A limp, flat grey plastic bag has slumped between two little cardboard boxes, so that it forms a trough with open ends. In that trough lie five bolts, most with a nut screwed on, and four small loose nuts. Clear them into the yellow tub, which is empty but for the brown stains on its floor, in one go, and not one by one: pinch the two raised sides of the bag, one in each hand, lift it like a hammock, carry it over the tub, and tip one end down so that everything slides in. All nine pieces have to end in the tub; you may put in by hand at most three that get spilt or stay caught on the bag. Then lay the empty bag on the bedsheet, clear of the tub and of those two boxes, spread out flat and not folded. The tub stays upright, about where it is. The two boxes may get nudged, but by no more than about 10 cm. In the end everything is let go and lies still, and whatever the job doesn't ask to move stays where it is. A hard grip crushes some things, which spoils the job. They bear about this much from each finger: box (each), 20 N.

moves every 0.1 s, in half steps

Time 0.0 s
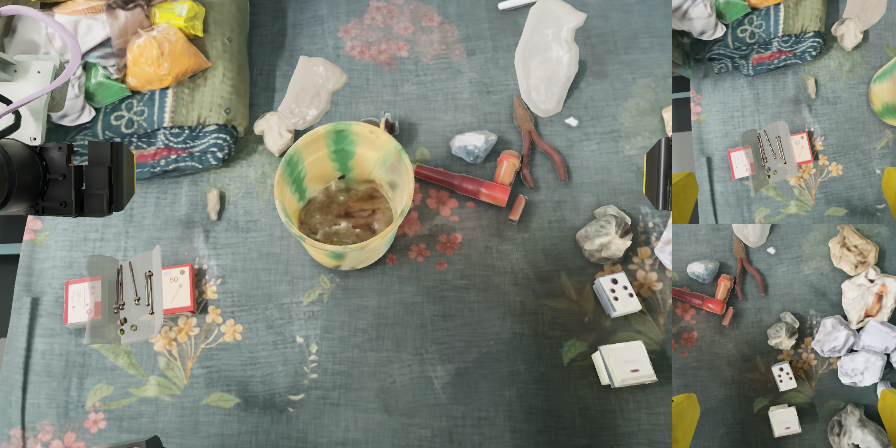C568 R581643318502588547600499498094 L431642322504588548600499493094

R478508499498500502500 L496508497500500498500
R453514498498498504500 L491516495499498494500
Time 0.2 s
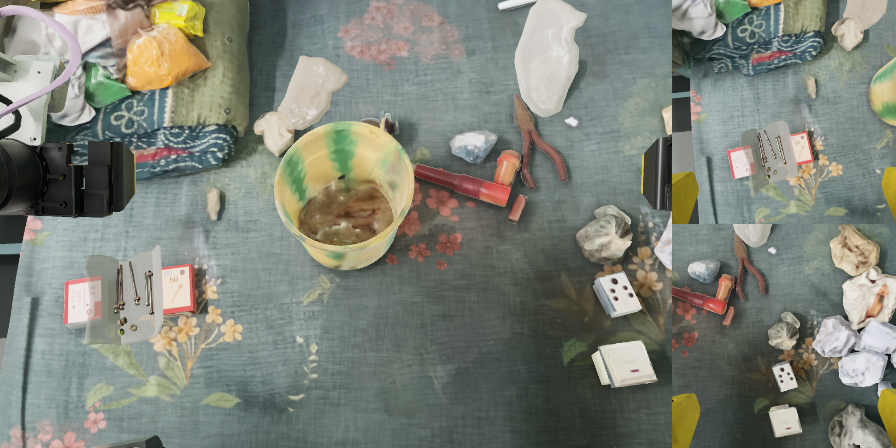C568 R579644318501589546600499499094 L431643322504588547600499494094

R413528495497498510493 L483534490497498490493
R386532490498500514493 L478540487498498484493
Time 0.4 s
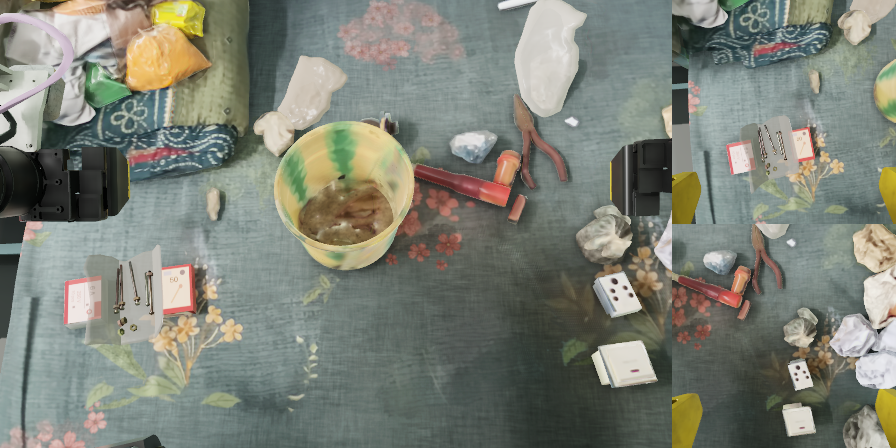C568 R571647318497590544600501504090 L428646321504589545600497497090

R374532489498504516491 L478542485502500482491
R372532493500508516495 L482540486504502481494
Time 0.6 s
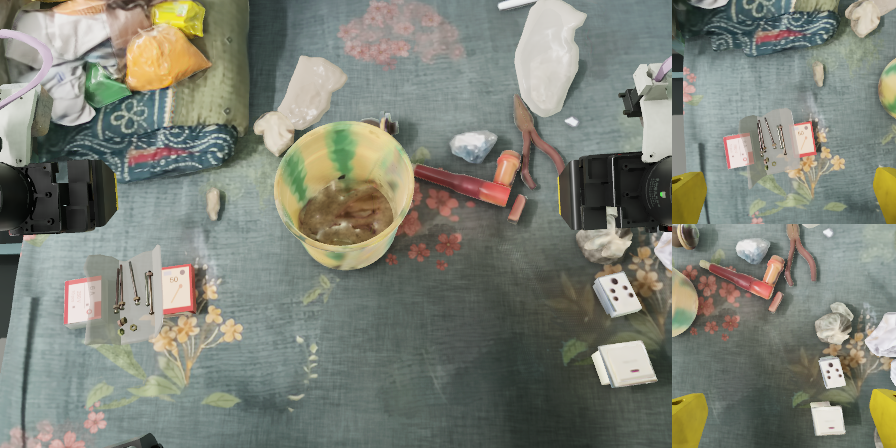C568 R559651316492590542600505508085 L425651319507590543600492500084

R377534497498512516492 L486538488504506481492
R379536499498514516495 L487538492506506481494
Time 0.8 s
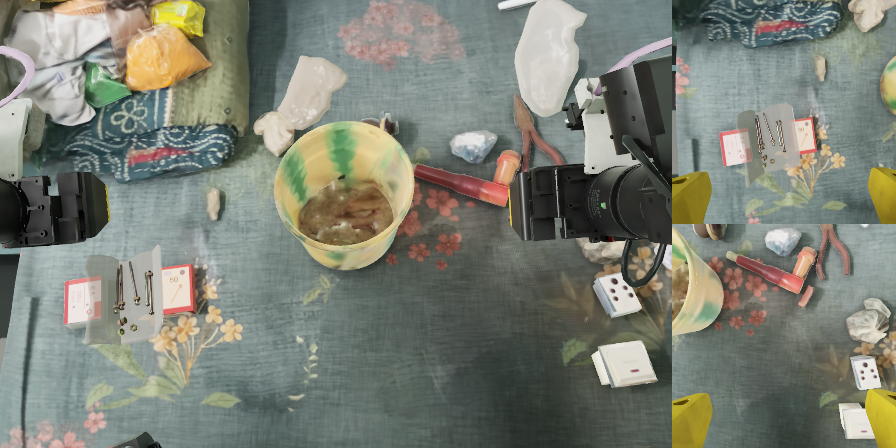C568 R550653315489591541599508510081 L423654318509590542599489501081

R377536501498516518492 L487540492506506479492
R376542505498514518495 L487542490506506479494
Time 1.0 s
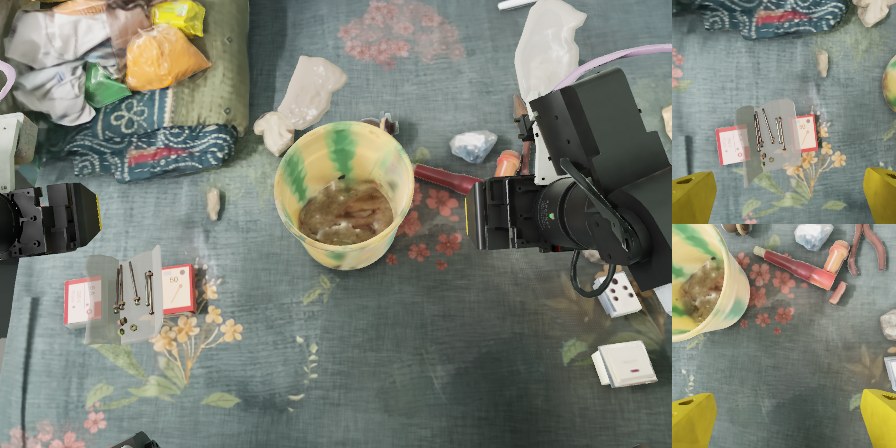C568 R536657314484590539599513511075 L420660316514590541599483503074

R374548507496514519492 L489538491506506479492
R372546510498514518495 L489540491506506479495
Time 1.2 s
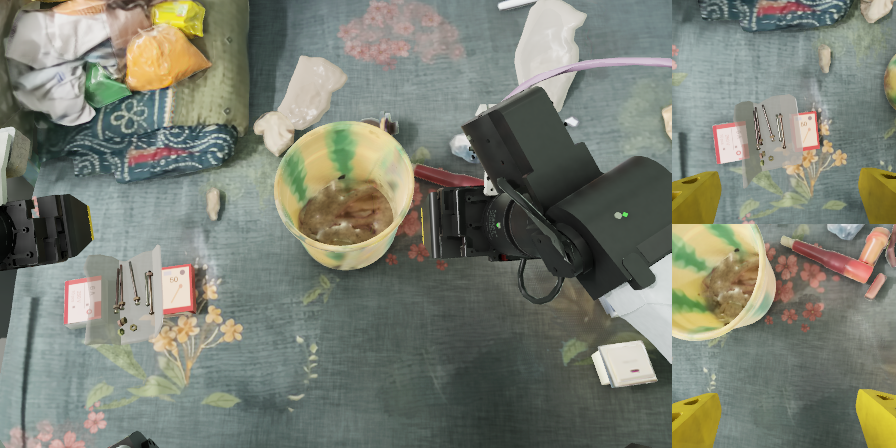C568 R526661313480591537598517511070 L418663315517589541598479504069

R370544510498512518493 L489542491504506479492
R368544510498512518495 L487548492504504479494
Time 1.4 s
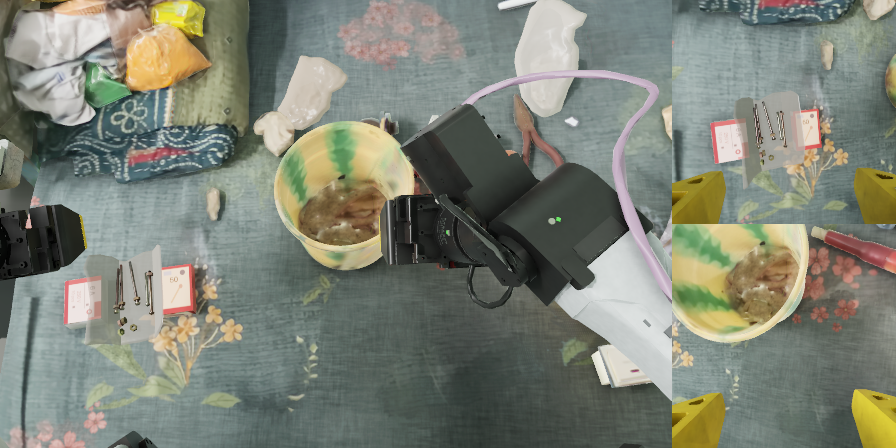C568 R514665313476590536597521511066 L416667313521589541597475505065

R368546510498510518492 L487550494501504478492
R368546510498510518494 L487548494503504477495
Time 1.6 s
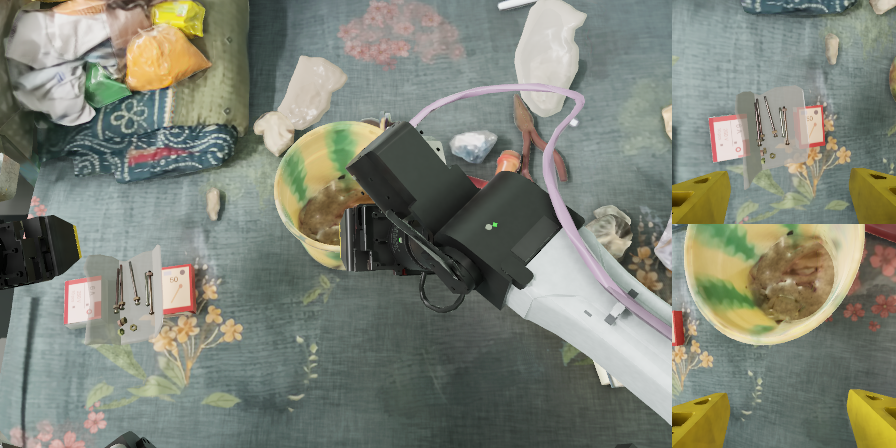C568 R504670312473590534596524511060 L414671312524588540595471507060

R364544511498508518492 L487548494503504477492
R362538511500506520495 L487548492503504477494
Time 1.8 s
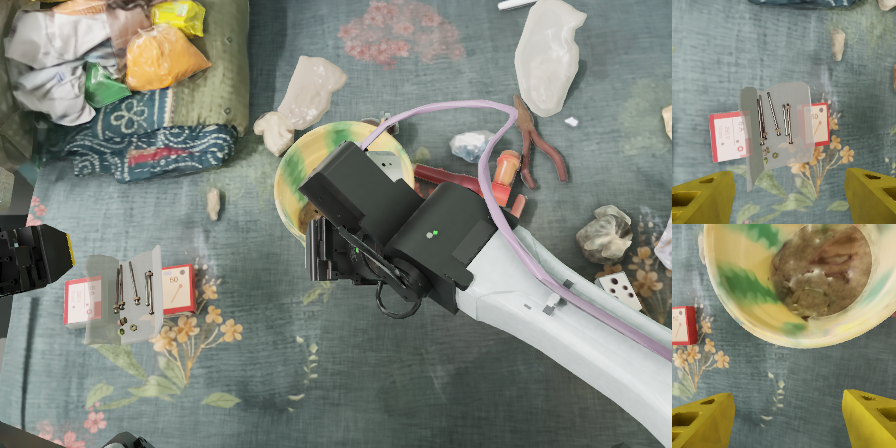C568 R494676311471591531596527510056 L412676311528588540594467508055

R357532513501506522493 L489548491503504477492
R355528514501506524495 L489548491503504477495
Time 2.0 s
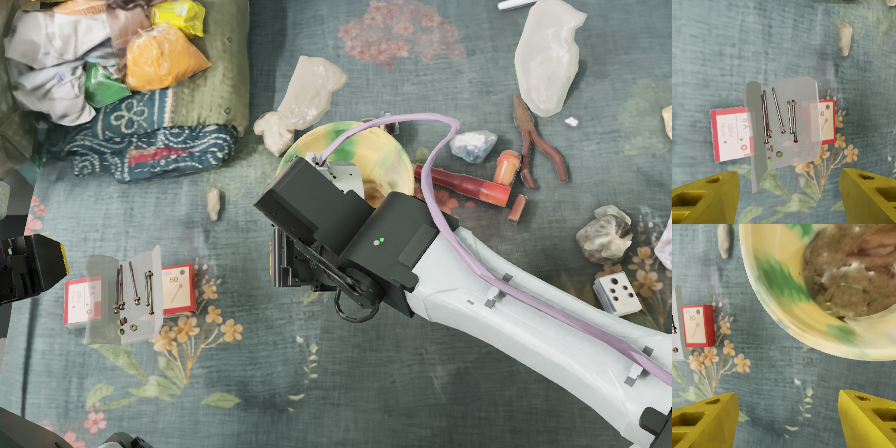C568 R486679311469590530595529510052 L410679310530587539593463509051

R352530512501504526492 L491548491503502477492
R354534510499504524495 L493548491503502477494
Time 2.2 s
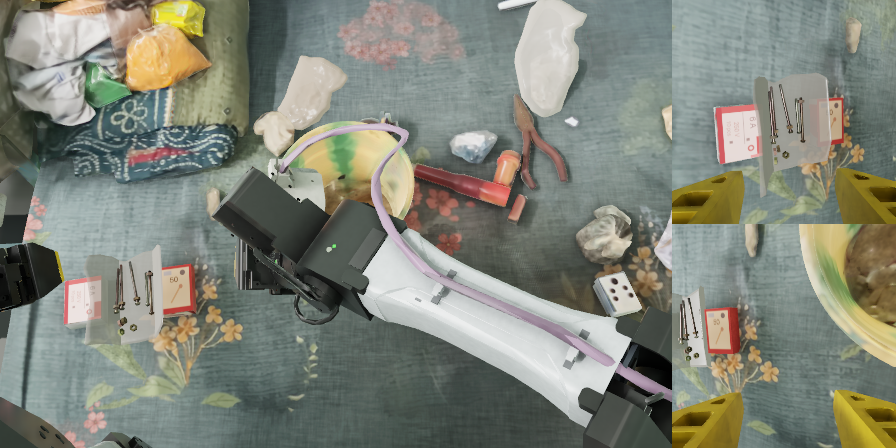C568 R472684311464588530593535510046 L407685309534586539591459510045

R354540506497502525492 L493550493503502475492
R353542504497502525495 L495550493503502475495
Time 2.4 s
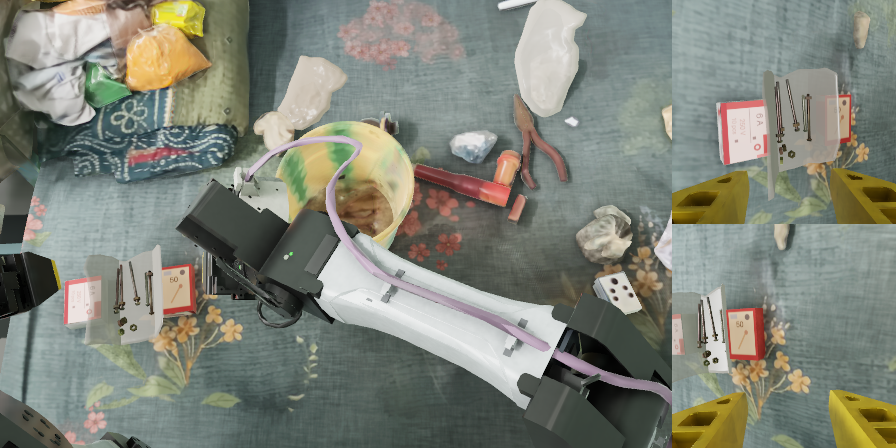C568 R461689311460587529592539510041 L406689308538584538589455511040

R373538503497500523494 L497542494503500477494
R392534503498500520500 L502534496504500481500
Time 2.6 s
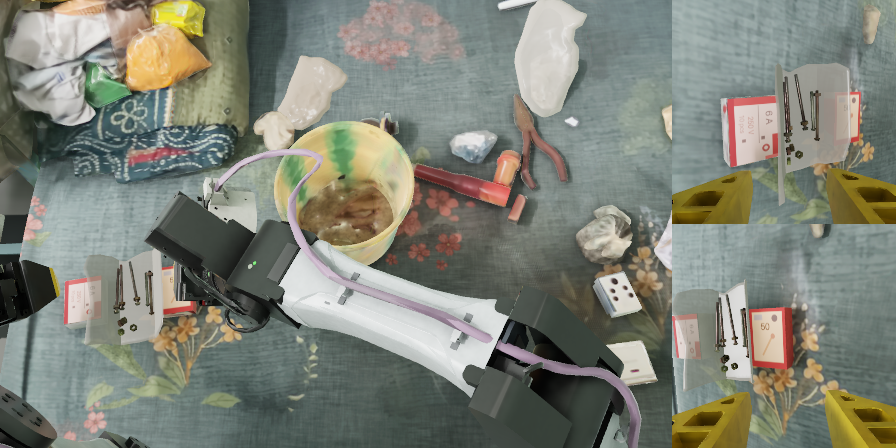C568 R452693310456586527590542511038 L404694308541583537587452512037

R420520504498502516500 L504520498506500483500
R438512506500502514500 L508514499506502485500
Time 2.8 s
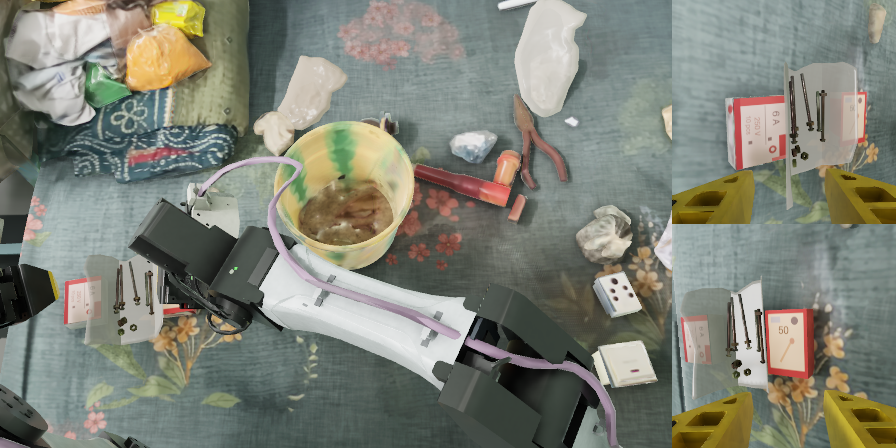C568 R446696311454584527589545510037 L403696308542583538586450512036

R460502505499502510500 L512506499505502487500
R474498505501502506500 L516502500505502487500
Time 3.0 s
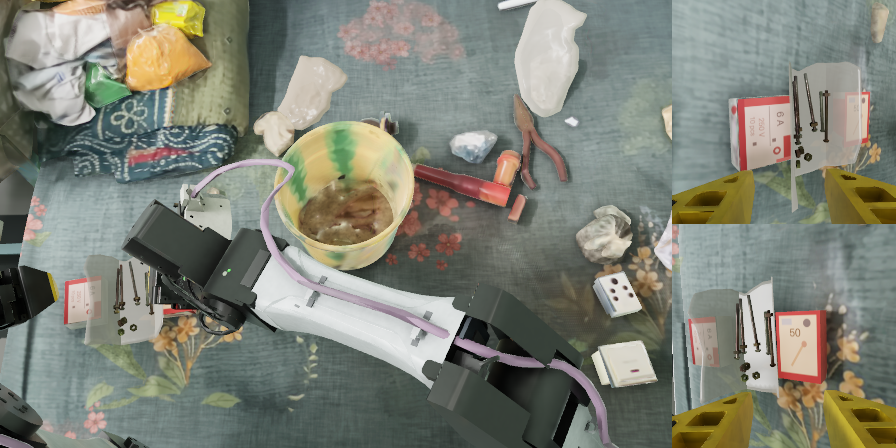C568 R444696311452584527588547510037 L403697308543582538586450512036

R484496504 L516498498505500487500
R486498504 L518498498505500487500
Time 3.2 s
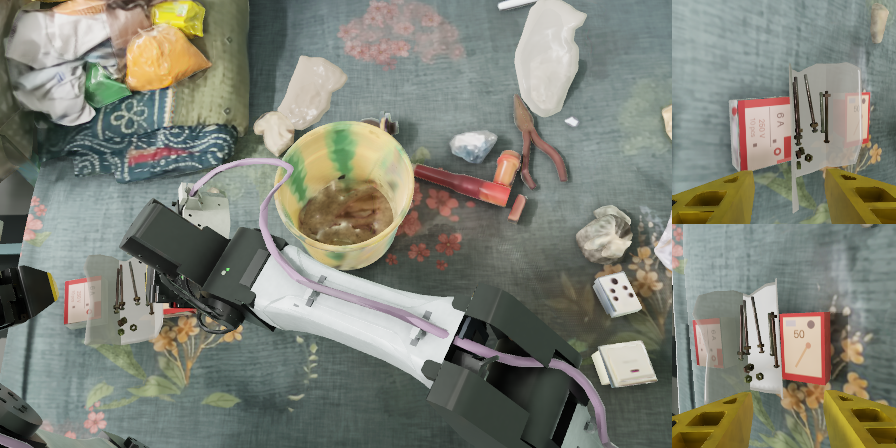C568 R443696311452583527587548510037 L403697308543582538586450512036

R488500501 L518498498503500488500
R488500501 L518496498503500488500
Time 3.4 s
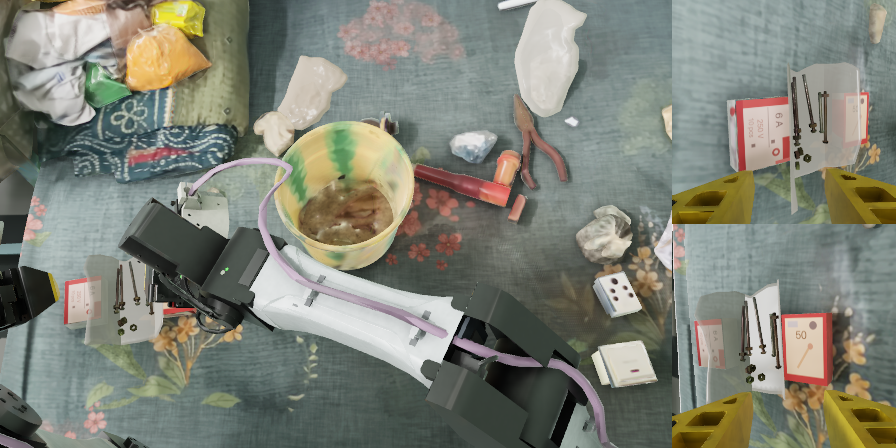C568 R443696311451583527587548510037 L403697308543581539585449511036

R492502501 L516496498503500490500
R496502500 L514496496501500492500
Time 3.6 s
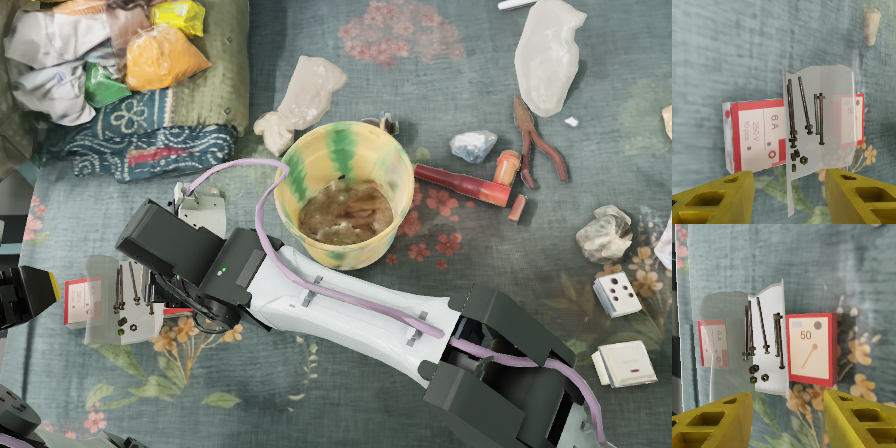C568 R442696311451583527587548510037 L404697308545580540584447511036

L509498495499500494500
L506498497
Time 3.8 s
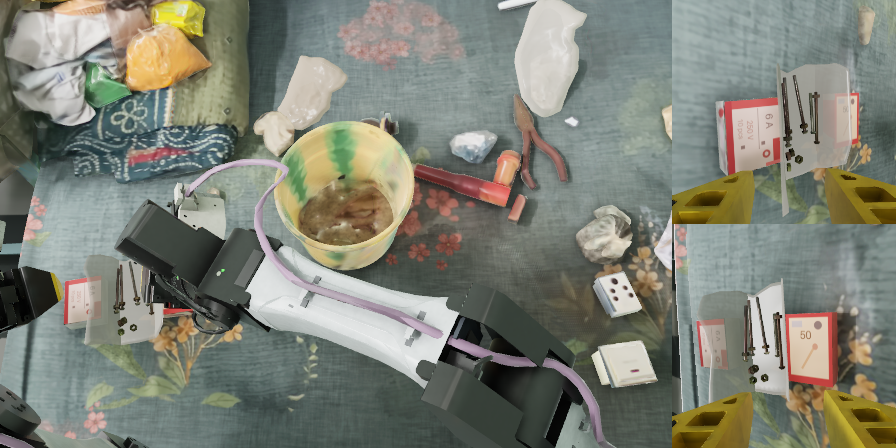C568 R442696311451583527587548510037 L405696308546579540584446510036

L504498498
hold
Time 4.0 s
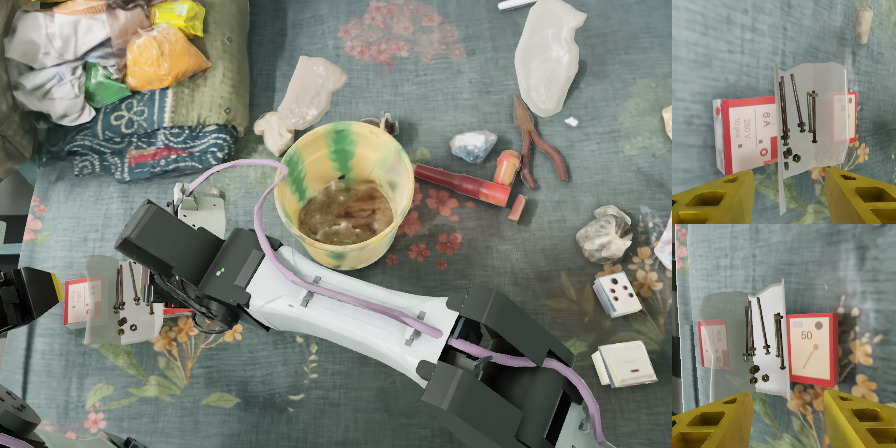C568 R442696311451583527587548510037 L405696307547579540583446511036

hold
hold
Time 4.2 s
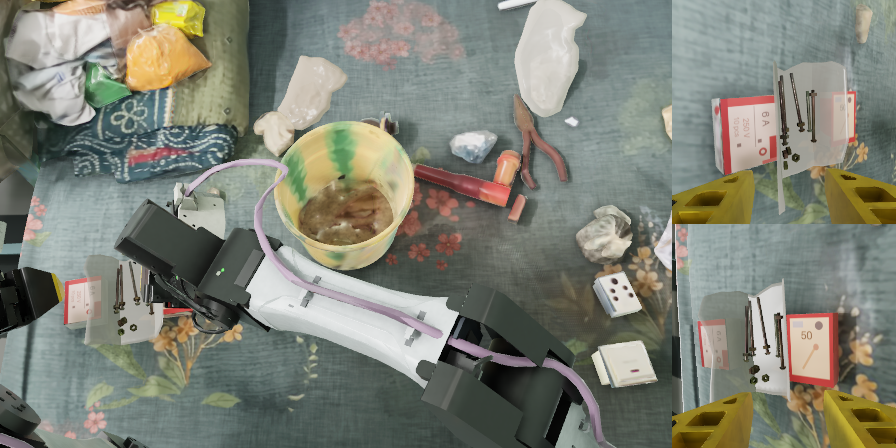C568 R442696311451583527587548510037 L405696307547579539583445511036

hold
R487524506500500500495 L505518507500500500494
R473548509500500500495 L514536514500500500494
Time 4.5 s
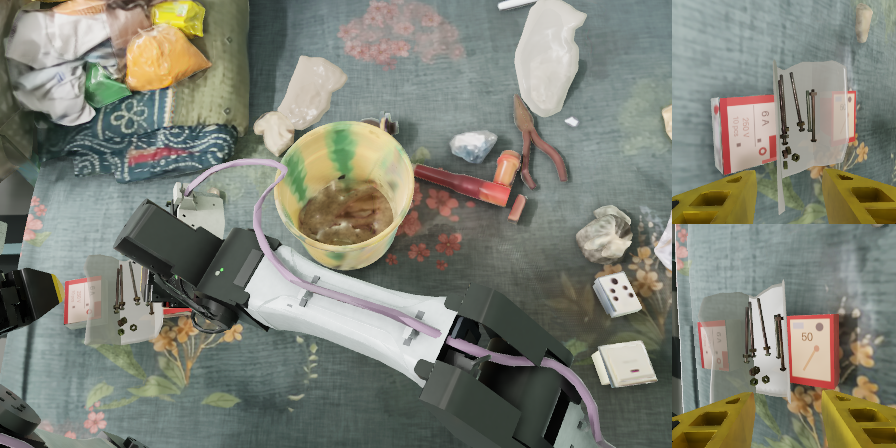C568 R441697312451583527587548510034 L406697307547579539583445511032

R461568511500500500493 L519552520500500500493
R461574509500502500495 L515554526
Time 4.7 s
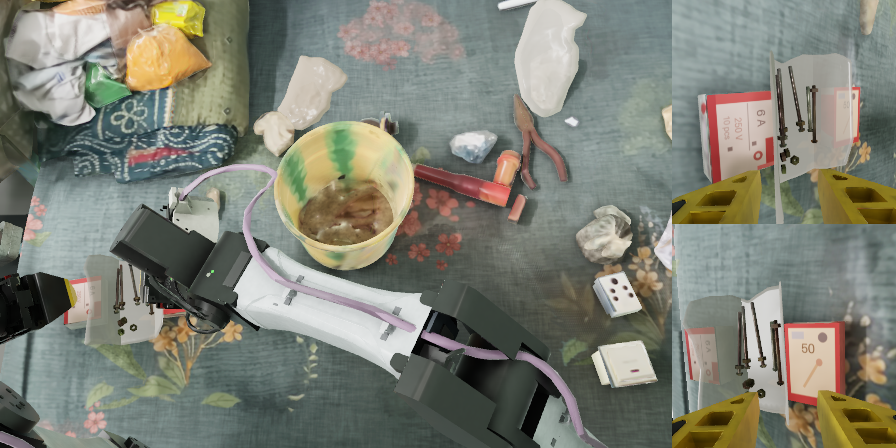C568 R438704312452584527588547509029 L409701307549579537582444511028

R468548506 L503538528503498506500
R471528508 L501532528505498507500
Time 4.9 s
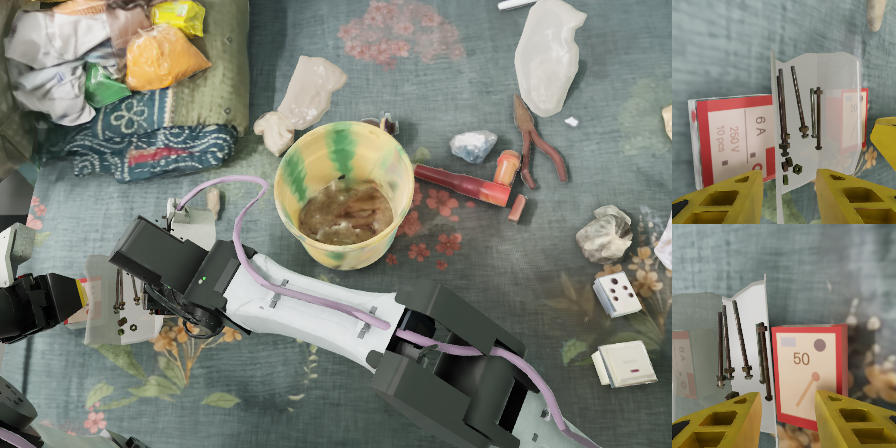C568 R436710312453584526588546509028 L410705308549579537582444511027

R473516509503500506500 L505532526505498507500
R477506509503500506500 L504526520505498505500
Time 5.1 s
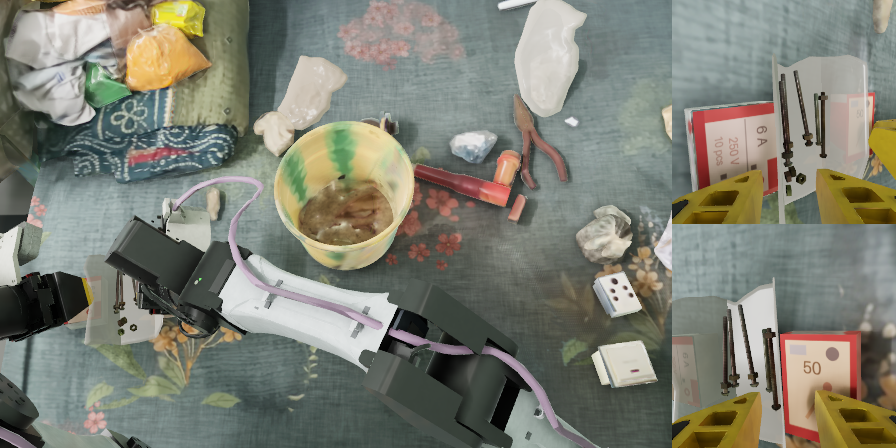C568 R434710313452583527588548509028 L411707309549579537582444510027

R484514504502500504491 L502522520504496503490
R488518501500500502491 L498518520504496503490
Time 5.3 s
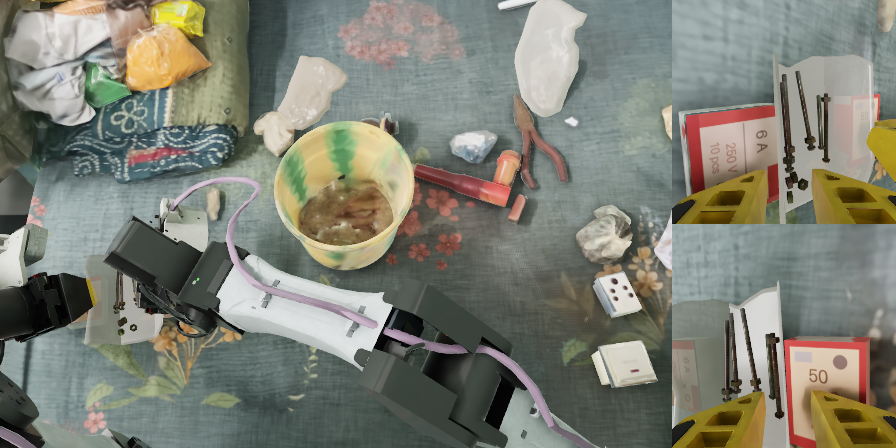C568 R433711314451583527587548509022 L412708310548579538583445511020

R488514501500500502489 L500516518504498503489
R488512501500500500493 L502514516502498504494
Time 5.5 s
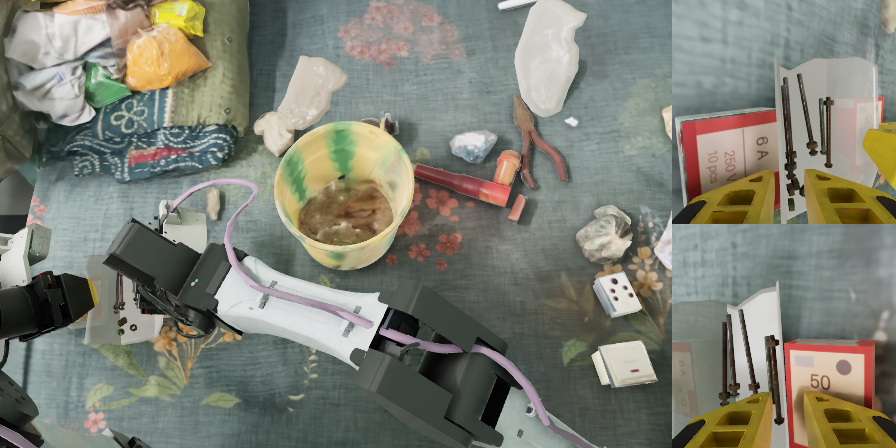C568 R432713314451583527587548509015 L412709310548579538583445511014

R492504501500500500492 L500508514502498504493
R494500499500500500495 L499504512
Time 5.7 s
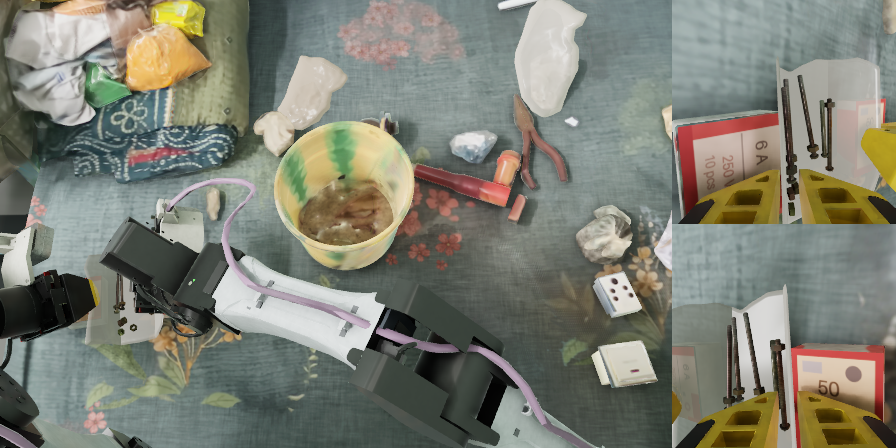C568 R432713314451583527587549509010 L412710310548579538583445511009

R500502496500500500491 L497500510502498502491
R502504496500500498494 L497498510502498502493
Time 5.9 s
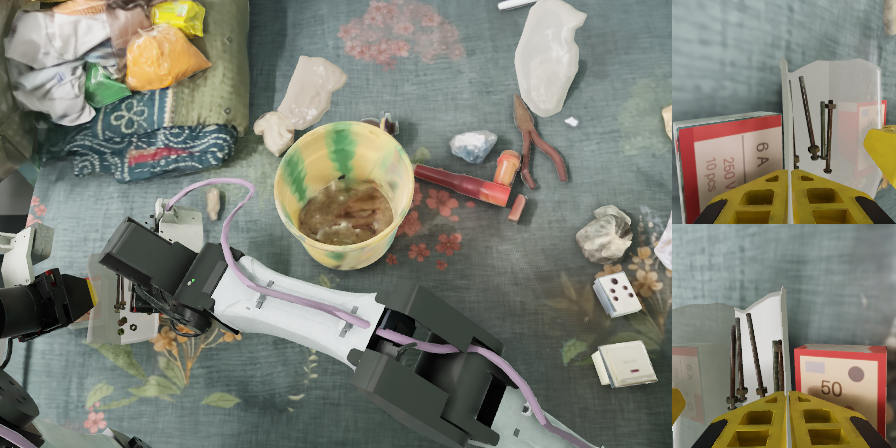C568 R431712314451582528587549509001 L412710311547579538583445511001

R503504496 L495498509
R503504494 L495498507
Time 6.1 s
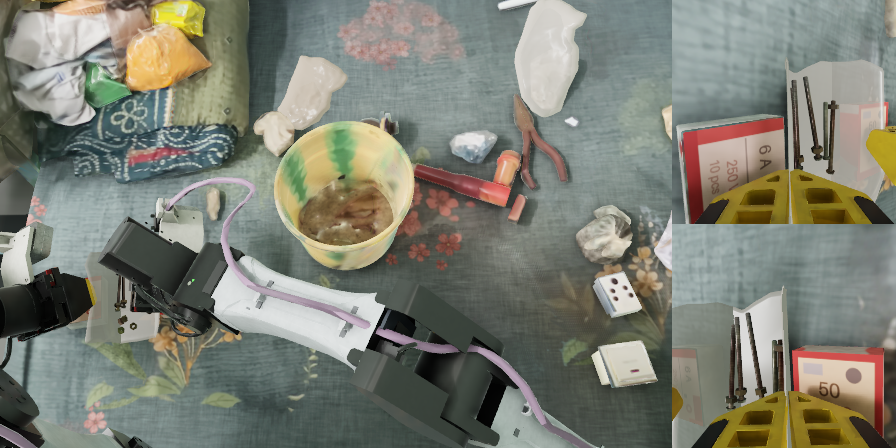C568 R431712314451582529587548509001 L412710311547579539583446510000

R503500494 L497494506
R503496494 L497490506
R503488494 L499482506
R503478494 L499472506
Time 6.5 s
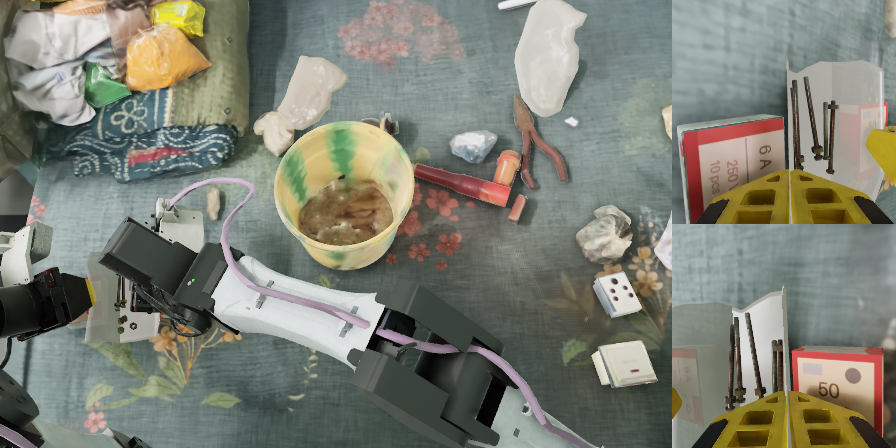C568 R432712314451583528587548509001 L412710311547579538583445511000

R503478494 L499474506
R501478494 L497476506
